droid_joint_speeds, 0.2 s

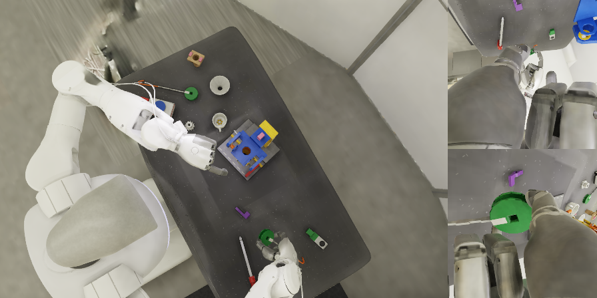R joints 122 -67 -41 95 -48 32 -23, 441 -287 179, -34 36 -87, -84 30 45, 55, tips -54 -65 199, -52 -132 198, -23 -77 97, -4 -81 91, 15 -88 82. L joints 83 -55 21 122 -106 25 -4, 408 12 347, 32 -35 -88, 64 -60 47, 41, tips -47 73 199, -46 125 198, -21 75 100, -1 76 94, 18 83 84. Camera 385 -87 1322, 8 14 -99, 87 -50 0

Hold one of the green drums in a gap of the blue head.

[0.10, 0.09, 0.11, -0.04, 0.93, 0.13, -0.43, 0.88, 0.000, 0.000, 0.000, 0.000, 0.000, 0.000, 0.000, 0.000, 0.000, 0.000, 0.000, 0.000, 0.000, 0.000, 0.000, 0.95, 1.07, -0.26, -0.49, -0.27, 1.32, 0.11, 0.65, 0.006, 0.012, -0.003, 0.006, -0.016, -0.003, 0.000, 0.000, 0.000, 0.000, 0.000, 0.000, 0.000, 0.000, 0.000]
